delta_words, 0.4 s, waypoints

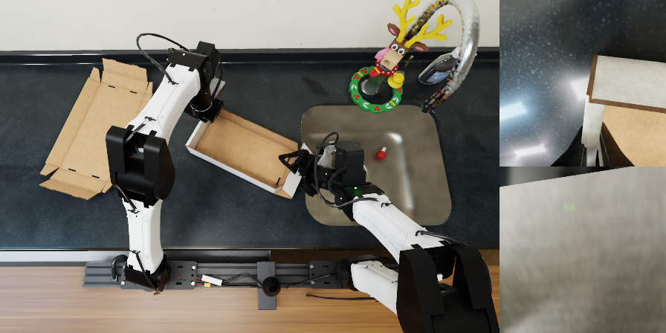R 103 722 194, -72 58 39, 47 82 -33, 96. L -140 730 350, -7 100 0, 89 6 -45, 9. Camera 780, -1 96 26, 100 1 0

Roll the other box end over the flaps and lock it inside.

R right 2 up 22 away 3 tipaway 2 ccw 4 tipright 3 close 1 L tipaway 0 close 9
